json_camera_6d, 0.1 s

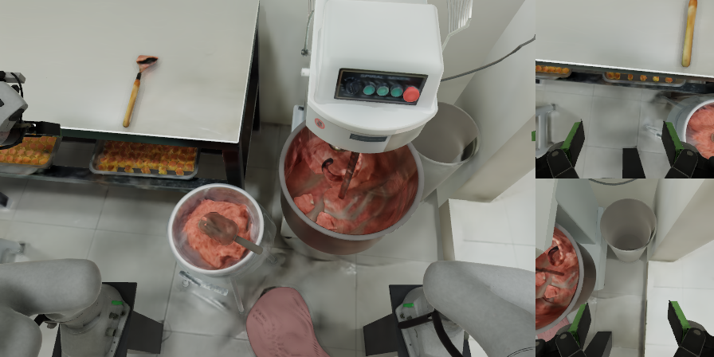R 676 -102 933, -1 -7 100, 100 1 2, 88. L -539 -110 930, 0 -4 100, 100 0 0, 88. Camera 1753, 1 -44 -90
{"right": {"position": [0.676, -0.102, 0.933], "rotation": [0.011, -0.998, -0.065, 1.000, 0.010, 0.015], "gripper": 0.088}, "left": {"position": [-0.539, -0.110, 0.930], "rotation": [0.001, -0.999, -0.043, 1.000, 0.001, -0.005], "gripper": 0.088}}

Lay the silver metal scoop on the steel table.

{"right": {"position": [0.668, -0.098, 0.936], "rotation": [-0.015, -0.999, -0.047, 1.000, -0.016, 0.022], "gripper": 0.088}, "left": {"position": [-0.539, -0.110, 0.930], "rotation": [0.001, -0.999, -0.043, 1.000, 0.001, -0.005], "gripper": 0.088}}
